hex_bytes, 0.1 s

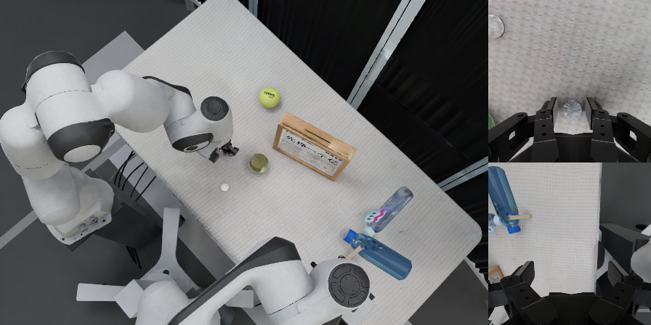R 164 1086 12, 0 100 2, -73 2 -68, 85. L -80 1409 432, 0 100 -1, -79 0 61, 34. Camera 1430, 0 97 26, 100 0 0

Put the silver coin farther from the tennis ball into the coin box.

8008008008008008000058008008008008008009A8
